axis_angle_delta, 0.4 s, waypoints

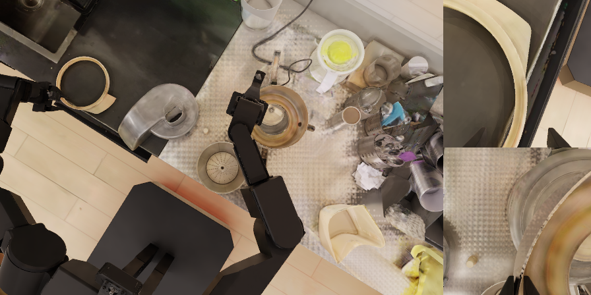R 613 -24 280, 29 8 -95, 18 -98 -3, 6. L 331 541 65, 21 -55 -81, -93 -37 1, 40. Camera 386 -72 1392, 7 4 -100, 52 -86 0

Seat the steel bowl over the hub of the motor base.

right position: 3.5 1.3 -0.4; rotation: -0.20 -0.09 -0.98 7.4; gripper: 0.0
left position: 0.0 0.0 0.0
